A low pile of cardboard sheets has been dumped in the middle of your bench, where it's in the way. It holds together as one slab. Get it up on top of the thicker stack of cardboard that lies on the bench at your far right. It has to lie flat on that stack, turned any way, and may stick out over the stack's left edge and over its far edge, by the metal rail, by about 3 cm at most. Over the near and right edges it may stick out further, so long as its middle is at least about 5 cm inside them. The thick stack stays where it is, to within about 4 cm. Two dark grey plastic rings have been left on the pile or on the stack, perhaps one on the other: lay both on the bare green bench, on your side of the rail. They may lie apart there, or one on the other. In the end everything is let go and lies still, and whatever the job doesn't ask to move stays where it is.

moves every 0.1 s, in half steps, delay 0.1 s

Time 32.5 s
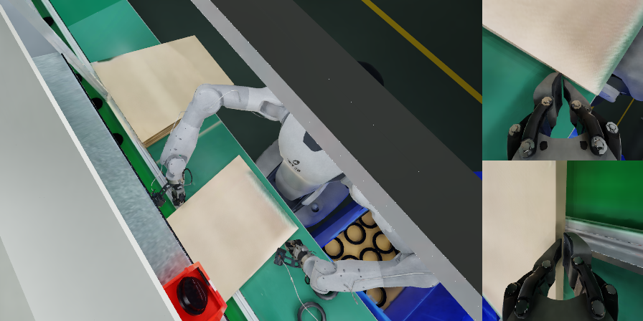C572 R427805288498575434439551560000e467715382 L554806249468580551517452586000e645722228

R505500503 L498500486
R505500503 L499500493
hold
hold
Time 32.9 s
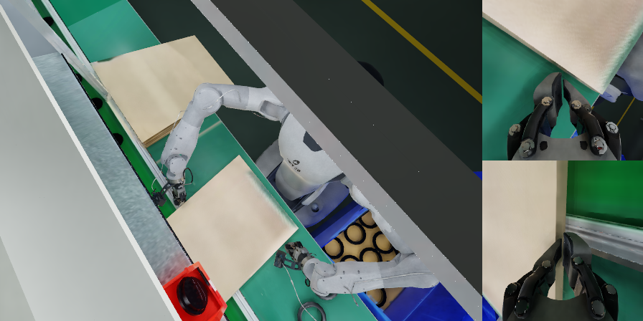C572 R428805289498575434438551560000e467714382 L554806247468580550516452586000e645722228

hold
L504498506
L507500512
R500502500 L511502514
L511502510
L511502510
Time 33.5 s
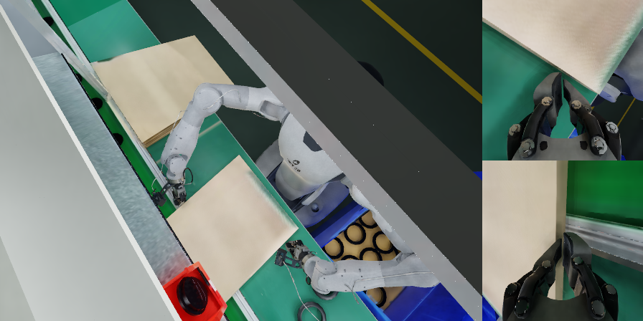C572 R428805289498575434438551560000e467714382 L555806249467580550517452586000e646722228

L512504512
R497502501e503492488 L515504516
Re504490486 L512504512
R495500496 L507502514
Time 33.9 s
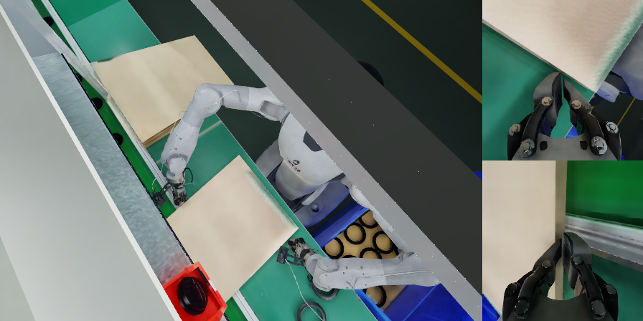C572 R428806289499575434438552560000e468714382 L557807251467580550517452586000e648721229

R493498492500498504500 L505500518502502501500
R493496488499496506500 L505500522
R493498488500496504500 L505500527503504499500
R496498489 L506500525
